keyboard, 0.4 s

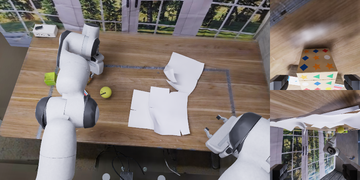R 375 997 305, -67 0 74, -74 0 -67, 78. L -281 1062 627, -25 86 -45, 86 -2 -51, 76. Camera 1128, 0 90 44, 100 0 0

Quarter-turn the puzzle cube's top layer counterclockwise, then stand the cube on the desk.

L> a4 f13 s7 z2
